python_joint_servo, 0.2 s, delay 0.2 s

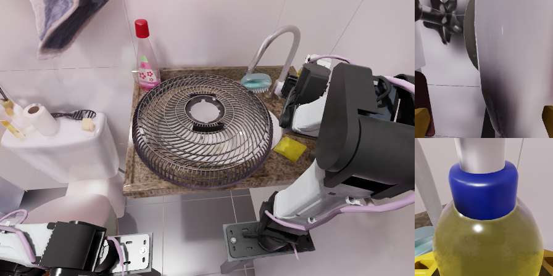R joints -21 87 31 43 11 2, 383 -371 150, 82 -52 -24, -53 -85 1, 53. L joints 82 152 41 30 -7 -8, 15 445 -245, -10 17 -98, 99 2 -10, 94. Camera -87 0 553, 58 -11 -81, -11 -99 6
right.servo_j([-0.368, 1.525, 0.534, 0.746, 0.191, 0.039])
right.gripper.move(0.053)
left.servo_j([1.435, 2.659, 0.709, 0.532, -0.127, -0.138])
left.gripper.move(0.094)

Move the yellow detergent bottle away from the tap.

right.servo_j([-0.365, 1.523, 0.534, 0.756, 0.202, 0.045])
right.gripper.move(0.013)
left.servo_j([1.571, 2.854, 0.839, 0.605, -0.090, 0.020])
